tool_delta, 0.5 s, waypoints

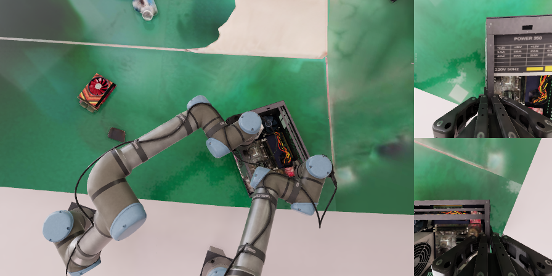R 382 1231 163, 10 99 0, 32 -3 -95, 6. L 133 1235 287, -4 100 -5, 95 5 31, 6. Camera 1396, 0 96 26, 100 0 0

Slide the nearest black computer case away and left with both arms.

R501306493502501480495 L657466488498500479495
